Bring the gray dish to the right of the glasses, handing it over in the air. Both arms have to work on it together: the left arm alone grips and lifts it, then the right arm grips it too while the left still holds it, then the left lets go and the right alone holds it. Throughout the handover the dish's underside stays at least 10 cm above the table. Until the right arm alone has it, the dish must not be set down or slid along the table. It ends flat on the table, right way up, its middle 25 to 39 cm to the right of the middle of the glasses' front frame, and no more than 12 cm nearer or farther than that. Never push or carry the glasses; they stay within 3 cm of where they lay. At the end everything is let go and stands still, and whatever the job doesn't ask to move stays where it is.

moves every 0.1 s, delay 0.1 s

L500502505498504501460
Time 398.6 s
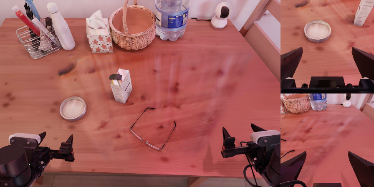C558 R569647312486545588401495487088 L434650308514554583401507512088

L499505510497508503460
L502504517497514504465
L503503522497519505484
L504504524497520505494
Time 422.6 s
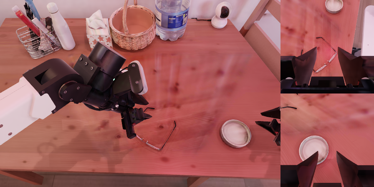C558 R590654321451577542434499425038 L502618311562577513480499598037

done
